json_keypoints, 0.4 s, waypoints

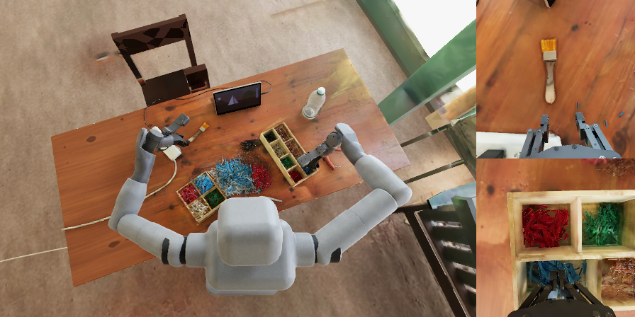R 379 -307 48, -20 31 -93, 85 52 -1, 3. L 502 285 112, 39 -33 -86, -65 -76 0, 37. Camera 17 36 1271, 31 -1 -95, -1 -100 0
{"right": {"points": [402.7, -344.8, 159.4, 369.2, -313.1, 48.0, 388.6, -301.2, 47.9]}, "left": {"points": [455.8, 324.4, 214.9, 484.0, 263.4, 111.5, 520.7, 306.8, 111.5]}}

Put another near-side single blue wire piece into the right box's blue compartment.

{"right": {"points": [402.9, -343.8, 149.8, 371.2, -310.3, 38.6, 388.4, -300.1, 38.5]}, "left": {"points": [455.8, 324.4, 214.7, 483.9, 263.3, 111.4, 520.6, 306.7, 111.3]}}
